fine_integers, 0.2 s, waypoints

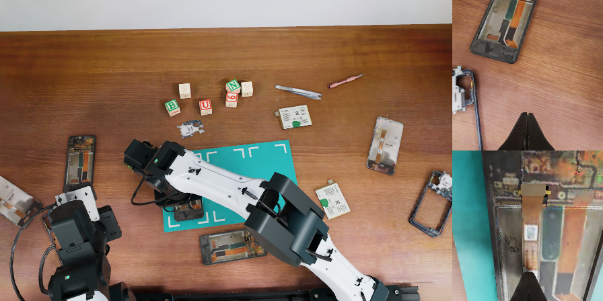R 250 133 23, -1 -1 -100, 11 -99 1, 0. L 206 316 89, 61 21 -76, 32 -95 -1, 0. Camera 37 46 907, 35 -3 -94, -3 -100 1
24970,13307,2289,31248,1766,-205,0,20595,31605,8861,-28013,-4486,-10331,0

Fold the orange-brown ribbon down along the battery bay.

25552,14261,5072,31725,1794,306,0,20593,31605,8862,-28007,-4479,-10337,0
